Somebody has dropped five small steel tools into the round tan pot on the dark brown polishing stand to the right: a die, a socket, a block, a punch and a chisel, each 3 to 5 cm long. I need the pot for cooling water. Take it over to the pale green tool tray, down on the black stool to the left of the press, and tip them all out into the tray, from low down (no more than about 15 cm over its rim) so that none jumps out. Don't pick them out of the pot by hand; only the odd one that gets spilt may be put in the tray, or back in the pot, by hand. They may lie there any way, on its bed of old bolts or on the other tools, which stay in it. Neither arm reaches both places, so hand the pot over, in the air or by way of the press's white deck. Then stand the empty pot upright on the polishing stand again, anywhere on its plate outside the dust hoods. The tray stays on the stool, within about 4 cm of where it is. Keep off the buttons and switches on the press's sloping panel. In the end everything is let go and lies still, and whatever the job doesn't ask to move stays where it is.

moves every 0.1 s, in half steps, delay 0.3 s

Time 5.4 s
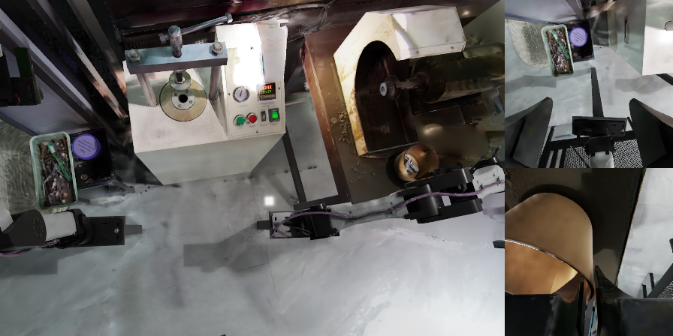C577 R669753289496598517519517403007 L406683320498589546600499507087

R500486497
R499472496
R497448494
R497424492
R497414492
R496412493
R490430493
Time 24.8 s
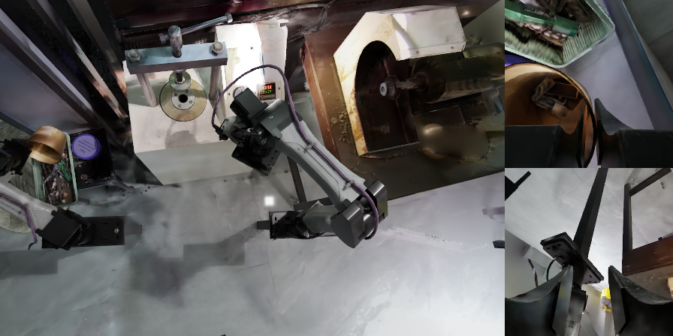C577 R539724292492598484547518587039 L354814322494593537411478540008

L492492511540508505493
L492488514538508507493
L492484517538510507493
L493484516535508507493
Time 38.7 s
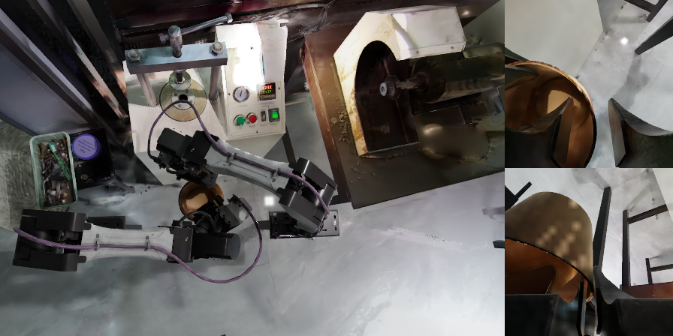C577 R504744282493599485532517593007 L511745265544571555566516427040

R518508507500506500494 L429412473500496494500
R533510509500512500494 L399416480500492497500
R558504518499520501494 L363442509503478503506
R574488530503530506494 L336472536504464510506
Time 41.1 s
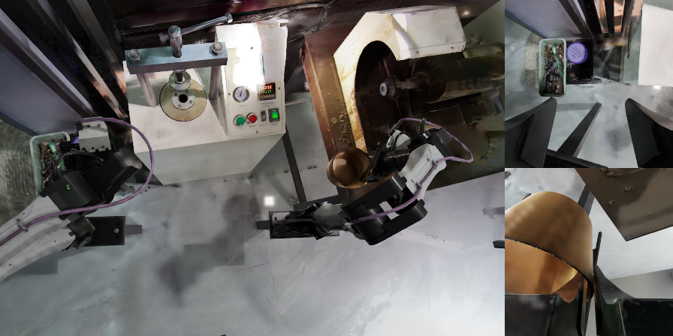C577 R622739287484598508587518454007 L434725299473565571596518520078

R616516487501526501494
R600524494500522503494
R572532498500514503494
R555536503500508503494
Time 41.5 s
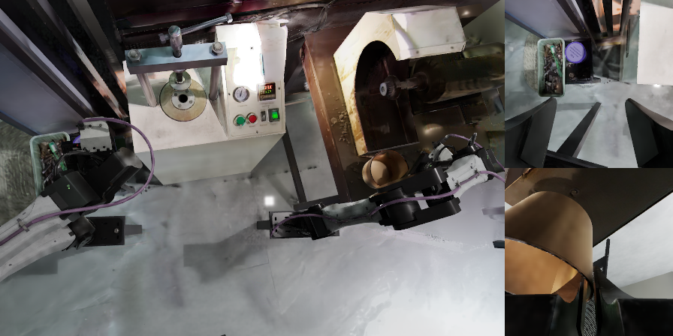C577 R645741284487599511577517438007 L435726299474566571597518519078

R535534504
R533532504
R525524502
R525516502504502493494
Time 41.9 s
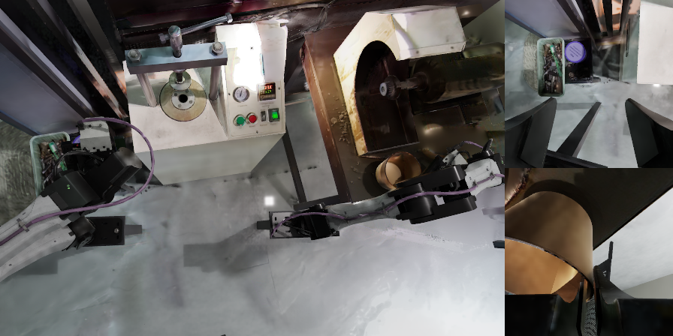C577 R657749284485598511572519433007 L435726299474566571597517519078

R521510501504502493494
R517506500503502494494
R511506500
R508504500
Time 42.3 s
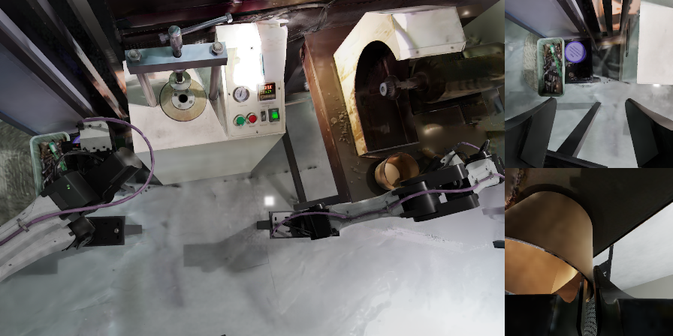C577 R659753284485598511572519433007 L435726299474566571597517519078

R507504498
R507502498
R507502498
R507502498
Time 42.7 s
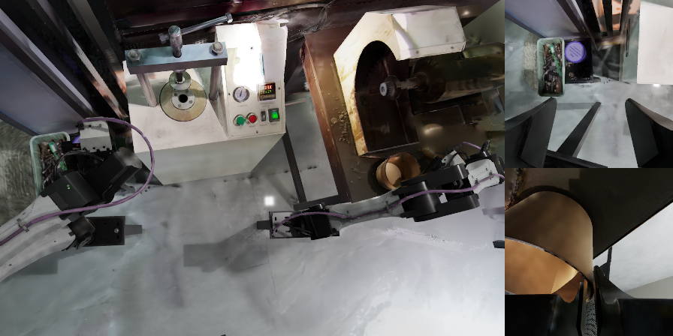C577 R660753284486598511572518433007 L435726299474566571597517519078

R507502498
R506502500
R506502500
R504502501
R504502501
R504502501
R504502501
R504502501
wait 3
R501502501500500500533
R501502501500500500533
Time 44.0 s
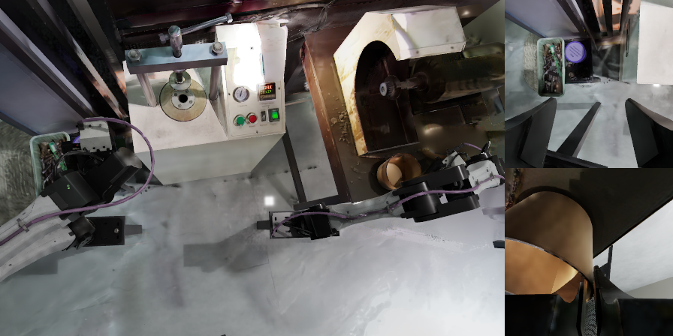C577 R660753284486598512571518432007 L435726299474566571597517519078

R499500501500500500526
R494490500
R494486500
R494486500
R494488500
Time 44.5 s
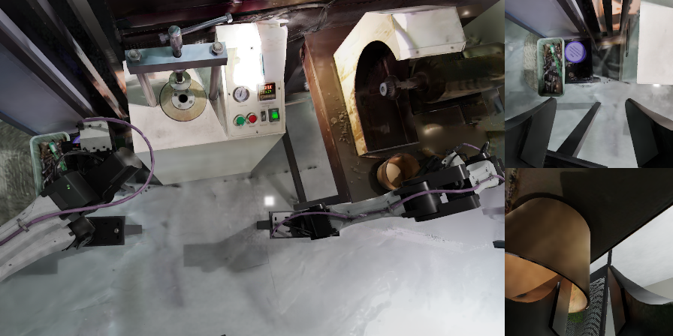C577 R661755284487598512571518432039 L435726299474566571597517519078

R496476499
R497464497
R500442494
R500424492
R494402489500500500517
R487386485500498503517
R479384485500498503529
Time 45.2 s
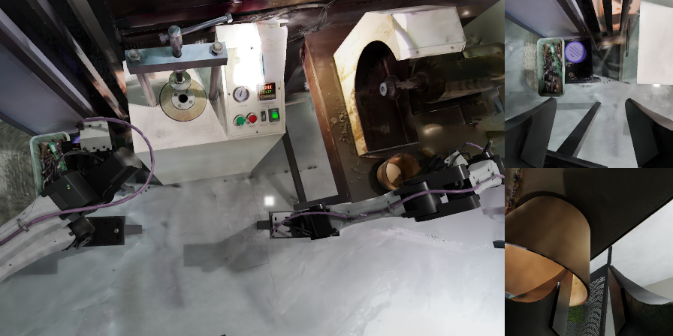C577 R663751285487598512571518432039 L435726299474566571597517519078

R472390486500498503519
R463412486500498506525
R463428489499496507514
R470450491499496507508
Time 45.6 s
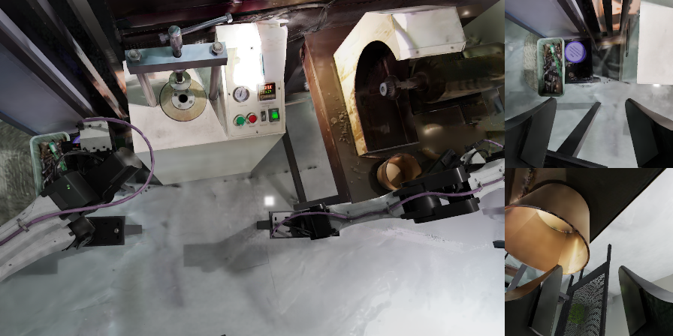C577 R664737284489599513571516431074 L435726299474566571597517519078

R476464493
R480474495
R484478496
R489480497
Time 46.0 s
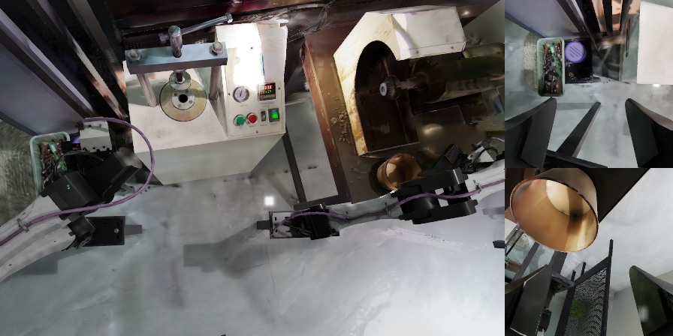C577 R662731283487598512570518431087 L435726299474566571597517520078

R491480497
R493482499
R496484499
R497490500
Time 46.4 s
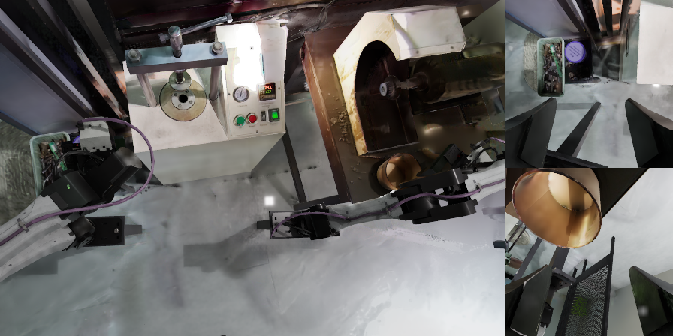C577 R661730283485598511570519431087 L435726299474566571597517520078

hold
hold
hold
hold
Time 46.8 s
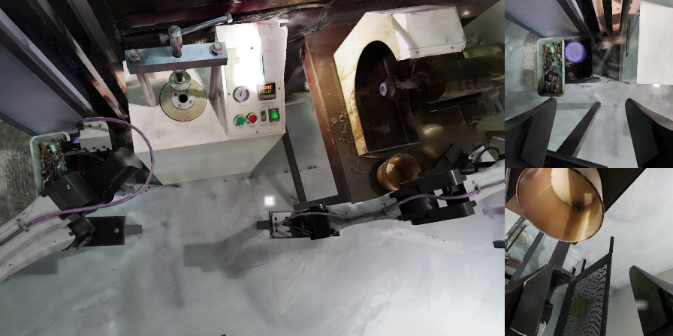C577 R660727282486598512571518432087 L435726299474566571597517520078

hold
hold
hold
hold
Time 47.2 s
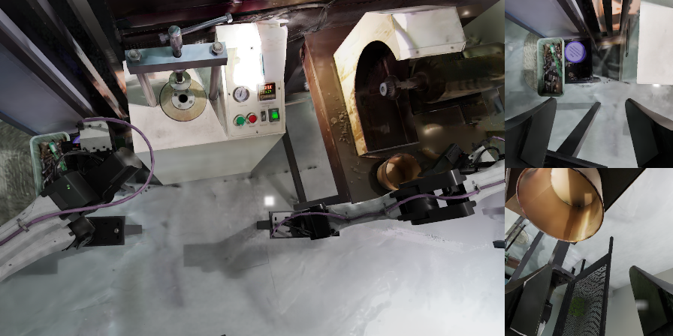C577 R660727282486598512571518432087 L435726299474566571597517520078

hold
hold
hold
hold
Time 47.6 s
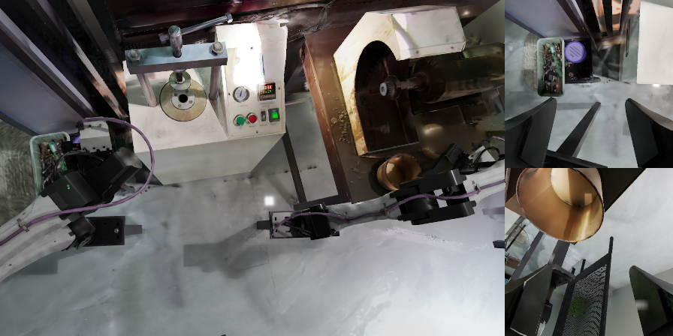C577 R660727282486598512571518432087 L435726299474566571597517520078

hold
hold
hold
hold
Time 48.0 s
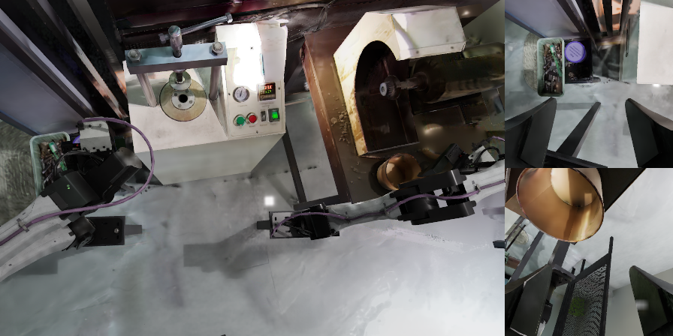C577 R660727282486598512571518432087 L435726299474566571597517520078

done
